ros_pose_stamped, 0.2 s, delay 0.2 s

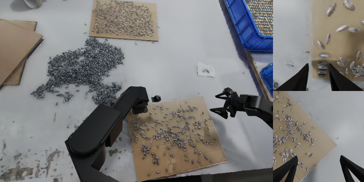R 483 -194 113, 36 50 -79, 82 -57 1, 79. L 503 185 31, 1 0 -100, -99 -16 -1, 38. Camera 259 284 820, 39 -12 -91, -8 -99 10
right_pose: {position: {x: 0.4825, y: -0.1937, z: 0.1133}, orientation: {x: -0.838, y: -0.438, z: -0.290, w: 0.147}}
right_gripper: {position: 0.0795}
left_pose: {position: {x: 0.5025, y: 0.1852, z: 0.0310}, orientation: {x: -0.760, y: 0.649, z: -0.005, w: 0.001}}
left_gripper: {position: 0.0380}

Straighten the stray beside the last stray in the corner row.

right_pose: {position: {x: 0.4826, y: -0.1939, z: 0.1133}, orientation: {x: -0.838, y: -0.438, z: -0.290, w: 0.146}}
right_gripper: {position: 0.0799}
left_pose: {position: {x: 0.4961, y: 0.1847, z: 0.0198}, orientation: {x: -0.761, y: 0.649, z: -0.001, w: -0.002}}
left_gripper: {position: 0.0401}
